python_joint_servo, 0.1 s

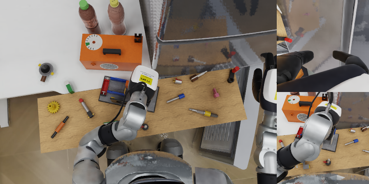R joints 46 -57 -35 -26 -33 8 -19, 318 -361 281, 80 -5 -60, 60 0 80, 40, tips -19 94 191, -20 148 198, -18 100 111, -38 101 107, -57 106 101. L joints -27 11 -50 -27 95 34 -83, 284 -20 117, -5 -13 -99, 96 -29 -1, 28, tips 10 100 190, 12 143 195, 12 102 112, 31 108 109, 49 113 101. Camera 117 22 891, 21 -1 -98, -5 -100 0
right.servo_j([0.804, -0.988, -0.610, -0.463, -0.576, 0.136, -0.330])
right.gripper.move(0.040)
right.move_thumb(-0.019, 0.094, 0.191)
right.move_index(-0.020, 0.148, 0.198)
right.move_middle(-0.018, 0.100, 0.111)
right.move_ring(-0.038, 0.101, 0.107)
right.move_little(-0.057, 0.106, 0.101)
left.servo_j([-0.477, 0.191, -0.878, -0.478, 1.662, 0.597, -1.452])
left.gripper.move(0.028)
left.move_thumb(0.010, 0.100, 0.190)
left.move_index(0.012, 0.143, 0.195)
left.move_middle(0.012, 0.102, 0.112)
left.move_ring(0.031, 0.108, 0.109)
left.move_little(0.049, 0.113, 0.101)

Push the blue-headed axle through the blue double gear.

right.gripper.move(0.039)
right.move_index(-0.020, 0.149, 0.198)
left.servo_j([-0.450, 0.133, -0.951, -0.447, 1.892, 0.651, -1.552])
left.gripper.move(0.000)
left.move_thumb(0.010, 0.099, 0.190)
